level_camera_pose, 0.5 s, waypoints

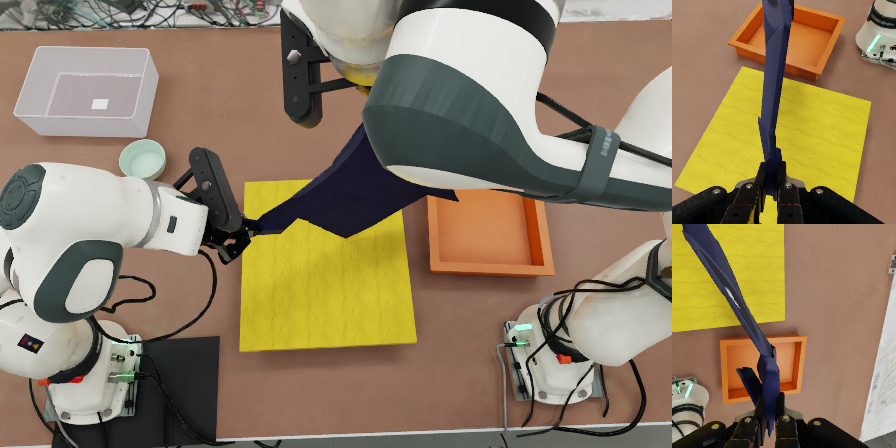R 81 477 370, 22 92 32, -6 -31 95, 11. L -134 702 290, 52 82 24, 38 3 -93, 12. Camera 1099, 1 92 39, 100 -1 0
R520619343522592532494469595011 L467675322552582524538503407012

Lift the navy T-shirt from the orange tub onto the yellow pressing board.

R523630323497600501505499600000 L448648325511599500497501400000
